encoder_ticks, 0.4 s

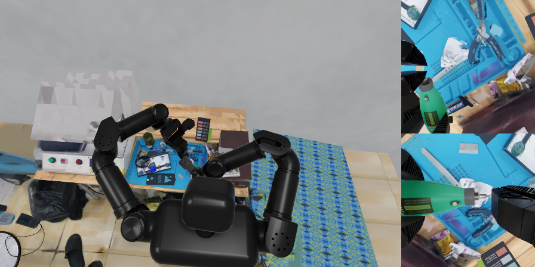R joints -110 -14 114 -127 -147 23 -71, 319 30 88, 45 4 -89, 71 -62 33, 48. L joints 68 140 69 -88 154 76 33, 381 122 130, -18 -25 -95, -54 -78 30, 7. Camera -111 25 1190, 52 2 -85, 8 -100 3
793,1887,3345,607,376,2307,1240,48,2826,3645,2834,1043,3798,2918,2420,7

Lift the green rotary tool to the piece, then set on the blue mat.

793,1887,3345,606,376,2306,1240,2,2811,3650,2808,1033,3780,2903,2386,0
